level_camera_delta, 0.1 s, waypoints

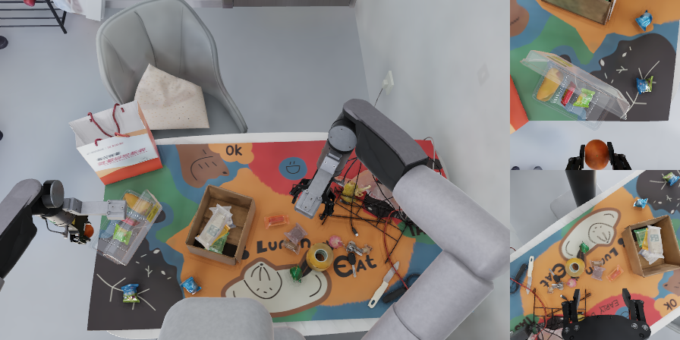R 141 934 330, -18 94 -29, -85 0 53, 70. L -447 1070 306, 0 100 0, 6 0 -100, 37. Camera 1237, 1 91 42, 100 -1 0

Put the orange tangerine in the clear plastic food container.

R500500500500500500501 L500512500500500500494
